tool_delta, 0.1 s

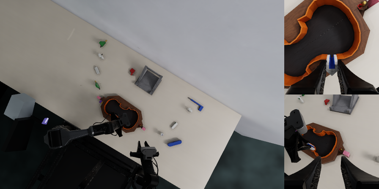R -4 1068 -198, -18 72 67, 95 31 -8, 34. L -154 1207 -87, 16 98 6, 35 0 -94, 20. Camera 1314, -1 100 8, 100 1 0

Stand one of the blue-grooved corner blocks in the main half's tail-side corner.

R498502500499500498501 L498500503501499500480
